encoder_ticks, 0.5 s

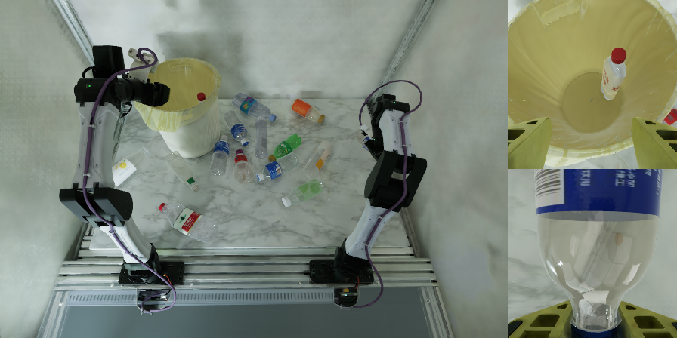R joints -14 113 101 -74 25 -38, 357 -481 159, -5 -42 -90, 37 -85 38, 27. L joints 3 101 122 -62 17 16, 457 266 372, 71 -28 -64, -37 -93 0, 54. Camera -168 -10 963, 51 -2 -86, -1 -100 1
1891,3333,3198,1211,2330,1616,27,2083,3201,3434,1339,2246,2227,54

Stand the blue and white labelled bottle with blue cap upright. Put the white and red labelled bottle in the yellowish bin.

1963,3340,3140,1245,2514,1444,0,2083,3201,3434,1339,2246,2227,54
